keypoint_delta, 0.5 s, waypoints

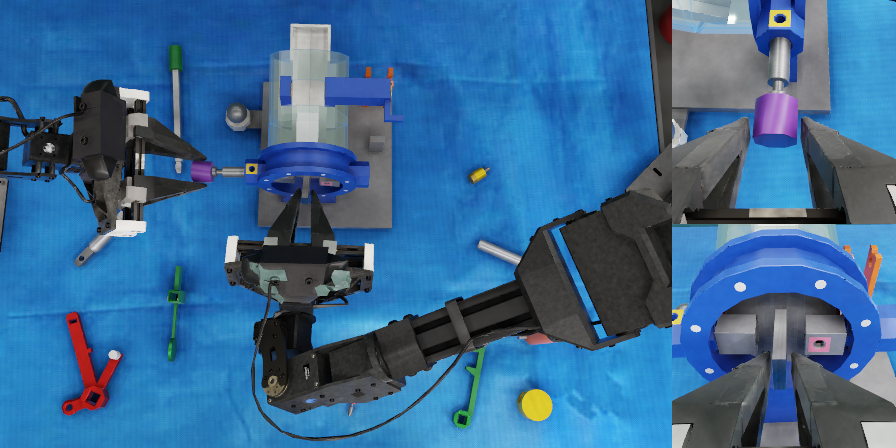R -16 702 177, 5 28 96, 100 -1 -5, 7. L -137 706 209, 85 52 4, 3 3 -100, 22. Camera 809, 2 98 21, 100 -2 0

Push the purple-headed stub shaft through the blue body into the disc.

R497500500499499499486500501 L511497500502494522503495479
